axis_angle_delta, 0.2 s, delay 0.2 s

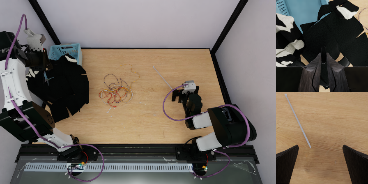R 345 -267 71, 98 5 -20, 7 -99 10, 89. L 372 433 262, 70 -14 -70, -17 -99 3, 9. Camera -119 -3 849, 50 0 -86, 0 -100 0

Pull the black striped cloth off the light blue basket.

right position: 0.0 0.0 0.0
left position: -5.0 -0.1 -4.3; rotation: 0.18 0.09 -0.98 8.1; gripper: 0.0
